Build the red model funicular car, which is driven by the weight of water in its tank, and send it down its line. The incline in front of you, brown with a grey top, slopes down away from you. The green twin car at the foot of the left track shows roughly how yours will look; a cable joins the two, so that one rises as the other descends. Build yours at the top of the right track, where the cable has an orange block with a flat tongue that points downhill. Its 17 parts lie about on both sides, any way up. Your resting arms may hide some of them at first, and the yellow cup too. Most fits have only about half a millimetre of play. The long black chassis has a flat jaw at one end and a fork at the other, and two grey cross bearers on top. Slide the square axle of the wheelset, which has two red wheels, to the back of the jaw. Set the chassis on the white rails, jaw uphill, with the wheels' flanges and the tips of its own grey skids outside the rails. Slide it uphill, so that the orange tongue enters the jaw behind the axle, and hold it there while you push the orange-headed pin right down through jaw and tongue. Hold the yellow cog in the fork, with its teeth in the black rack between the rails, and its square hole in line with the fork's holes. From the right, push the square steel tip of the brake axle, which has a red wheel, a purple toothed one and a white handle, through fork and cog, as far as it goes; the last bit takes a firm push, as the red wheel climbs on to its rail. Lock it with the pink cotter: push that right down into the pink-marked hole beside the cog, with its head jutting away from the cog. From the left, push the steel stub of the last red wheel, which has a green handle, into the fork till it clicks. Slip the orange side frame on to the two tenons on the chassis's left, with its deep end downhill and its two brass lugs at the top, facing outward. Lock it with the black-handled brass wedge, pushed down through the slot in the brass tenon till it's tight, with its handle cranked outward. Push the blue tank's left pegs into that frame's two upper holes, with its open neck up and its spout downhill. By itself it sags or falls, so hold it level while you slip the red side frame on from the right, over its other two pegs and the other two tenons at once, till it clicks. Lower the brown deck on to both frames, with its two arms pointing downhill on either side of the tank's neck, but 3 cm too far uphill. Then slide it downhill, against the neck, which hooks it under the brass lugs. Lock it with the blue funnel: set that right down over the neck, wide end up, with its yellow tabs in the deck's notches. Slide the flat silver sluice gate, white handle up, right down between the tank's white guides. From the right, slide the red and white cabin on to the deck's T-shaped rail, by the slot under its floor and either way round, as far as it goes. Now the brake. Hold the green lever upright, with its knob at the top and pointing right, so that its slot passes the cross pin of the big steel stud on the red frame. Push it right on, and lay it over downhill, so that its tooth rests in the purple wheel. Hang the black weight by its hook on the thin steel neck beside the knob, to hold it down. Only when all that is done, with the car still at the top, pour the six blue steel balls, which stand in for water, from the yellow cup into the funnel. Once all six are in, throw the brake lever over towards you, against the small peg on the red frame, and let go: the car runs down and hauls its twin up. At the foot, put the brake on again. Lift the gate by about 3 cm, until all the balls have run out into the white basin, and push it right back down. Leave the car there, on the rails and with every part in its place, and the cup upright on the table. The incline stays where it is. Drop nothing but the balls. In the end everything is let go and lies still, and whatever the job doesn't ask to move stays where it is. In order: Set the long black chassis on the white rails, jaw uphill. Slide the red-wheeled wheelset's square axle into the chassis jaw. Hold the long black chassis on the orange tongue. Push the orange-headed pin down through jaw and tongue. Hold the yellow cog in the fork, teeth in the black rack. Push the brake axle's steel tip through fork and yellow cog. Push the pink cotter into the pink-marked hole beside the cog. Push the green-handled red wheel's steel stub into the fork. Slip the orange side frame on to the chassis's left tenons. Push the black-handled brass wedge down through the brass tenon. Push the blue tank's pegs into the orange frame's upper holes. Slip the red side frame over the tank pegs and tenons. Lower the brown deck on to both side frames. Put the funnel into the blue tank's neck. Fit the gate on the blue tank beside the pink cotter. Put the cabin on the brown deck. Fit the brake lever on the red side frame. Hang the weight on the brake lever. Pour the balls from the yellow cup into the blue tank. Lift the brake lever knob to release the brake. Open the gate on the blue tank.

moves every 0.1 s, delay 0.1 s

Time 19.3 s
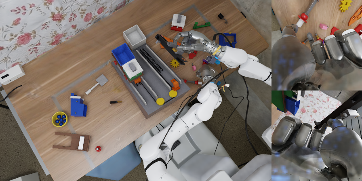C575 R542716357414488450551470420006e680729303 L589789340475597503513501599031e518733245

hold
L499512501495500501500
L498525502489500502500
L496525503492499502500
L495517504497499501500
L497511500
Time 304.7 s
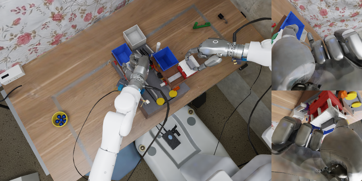C575 R560729341459587472556500417038e696704306 L489728345437539567569491571029e474691205

R495501497
R494500495
R494500495
R494500495
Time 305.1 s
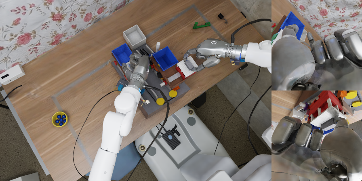C575 R558729340459587472555500417038e695703307 L489728345437539567569491571029e474691205

R497500496
R499500498e500504498
hold
hold
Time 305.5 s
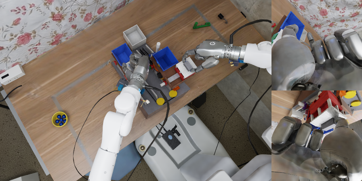C575 R557729339459587472556500417038e695703308 L489728345437539567569491571029e474691205

hold
hold
R496501497
R492501495
R490501493
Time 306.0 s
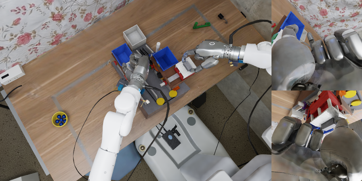C575 R556729339459587472555500417038e694703309 L489728345437539567569491571029e474691205

R490500492
R491500492e494503507
R490500492e493505507
R490500492
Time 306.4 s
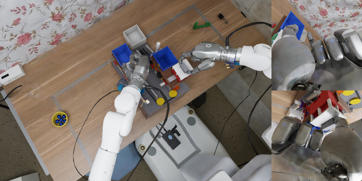C575 R552729337459587473555500416038e692702312 L489728345437539567569491571029e474691205

R490500492
R490500492
R490500492
R494500495e493509503
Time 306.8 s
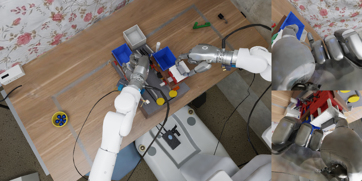C575 R549729334459587472555500416038e689702316 L489728345437539567569491571029e474691205

R494500495e493512502
R493500495
R493500494
R494500494
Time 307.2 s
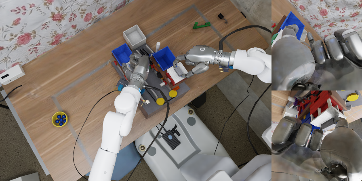C575 R546729333459587472555500417038e686705318 L489728345437539567569491571029e474691205

R494500494
R495500494e494508502
R497500496e497508499
R498500497
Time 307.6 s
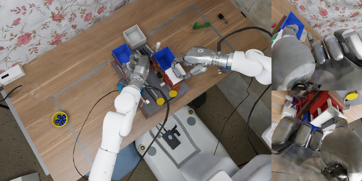C575 R544729332459587473555500416038e684706319 L489728345437539567569491571029e474691205

R499500497
R500500497
R500500497
R500500497
R500500498
R500500498
hold
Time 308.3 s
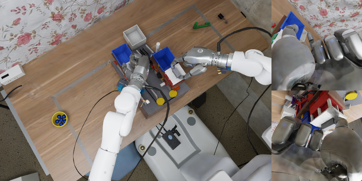C575 R544729331459587472555500417038e684707319 L489728345437539567569491571029e474691205

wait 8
R500500500500500500514
R500500500500500500505
R502496502500500500517
R504493504500500500515
